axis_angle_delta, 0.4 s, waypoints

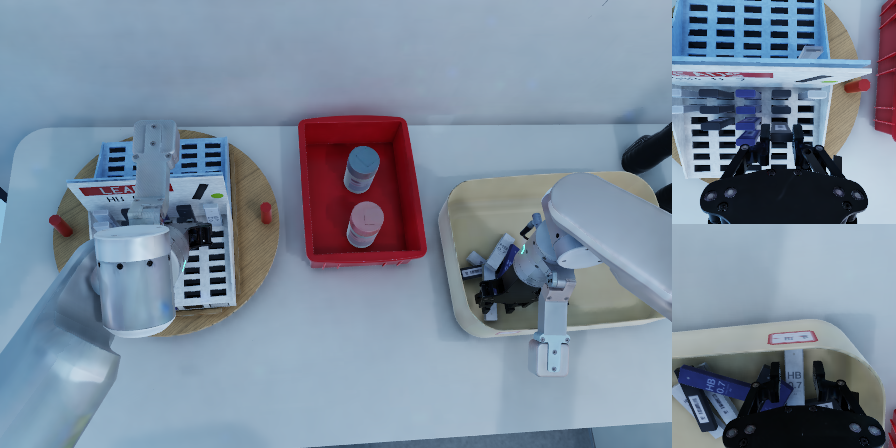R 479 -130 54, -14 0 -99, 1 100 0, 30. L 557 329 177, 51 3 -86, 6 -100 0, 19. Camera 300 203 868, 35 -10 -93, -3 -99 10

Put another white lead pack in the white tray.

right position: -0.4 0.0 -1.4; rotation: -0.87 -0.46 0.14 1.0; gripper: 2.9
left position: 0.0 -0.1 -0.1; rotation: -0.82 -0.58 0.03 0.7; gripper: 0.7
